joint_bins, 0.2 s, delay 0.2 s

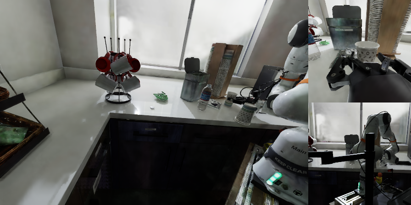R joints -66 25 -12 -135 106 96 22, 459 345 73, 7 99 -8, 100 -8 -3, 88. Camera -655 160 392, 68 60 -42, 70 -71 11

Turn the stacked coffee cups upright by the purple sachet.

124 103 123 116 112 128 140 254
